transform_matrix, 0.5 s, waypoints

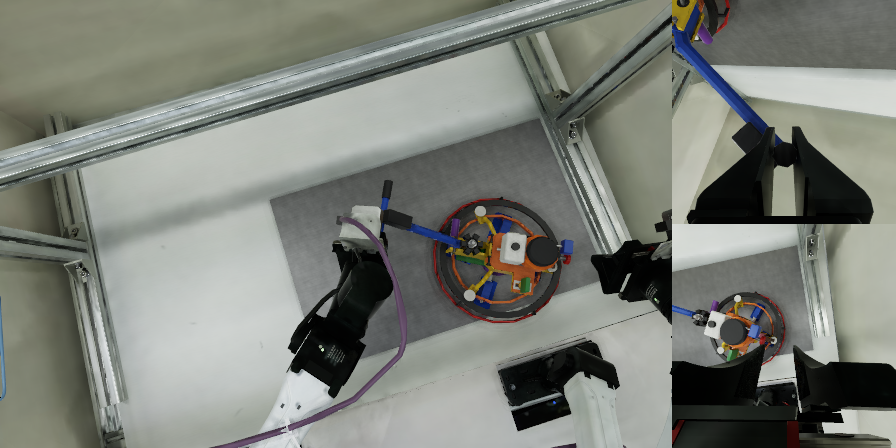R 191 -389 211, 75 -8 -66, -15 -99 -5, 45. L 324 -32 191, 70 -50 -51, 40 87 -29, 16. Camera 233 70 956, 18 -5 -98, -28 -96 0
right matrix: 0.650 -0.148 0.745 0.191 -0.133 -0.988 -0.080 -0.389 0.748 -0.047 -0.662 0.211; gripper: 0.045
left matrix: -0.587 0.398 0.705 0.324 -0.005 0.869 -0.495 -0.032 -0.810 -0.294 -0.508 0.191; gripper: 0.016

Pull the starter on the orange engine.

right matrix: 0.654 -0.150 0.741 0.190 -0.134 -0.988 -0.081 -0.390 0.744 -0.046 -0.666 0.211
left matrix: -0.555 0.326 0.765 0.345 -0.070 0.898 -0.434 -0.085 -0.829 -0.295 -0.475 0.199; gripper: 0.000
